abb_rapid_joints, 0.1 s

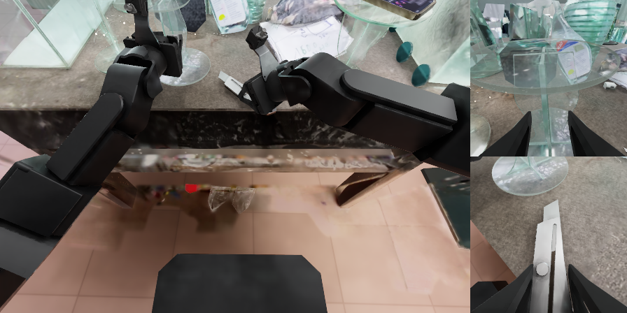R joints -56 30 74 -107 -59 -26 47, 584 -7 20, 52 54 -66, 71 -71 -1, 37. L joints 29 -27 -34 102 29 25 -28, 679 168 86, 98 -19 -10, -20 -98 0, 41. Torso joints 140. Base. Camera 221 24 354, 50 0 -86, 1 -100 1
T_ROB_R: MoveAbsJ [-55.5,30.2,74.0,-107.0,-59.2,-26.1,47.4], vmax, fine, tool0;
T_ROB_R: g_MoveTo 37.3;
T_ROB_L: MoveAbsJ [28.7,-26.6,-33.7,101.9,29.5,24.9,-27.9], vmax, fine, tool0;
T_ROB_L: g_MoveTo 41.0;
Set_torso [140.0];
Set_base [0.0,0.0,0.0];

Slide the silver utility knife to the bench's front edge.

T_ROB_R: MoveAbsJ [-55.6,31.1,73.9,-105.1,-61.4,-17.7,45.7], vmax, fine, tool0;
T_ROB_R: g_MoveTo 11.7;
T_ROB_L: g_MoveTo 42.3;
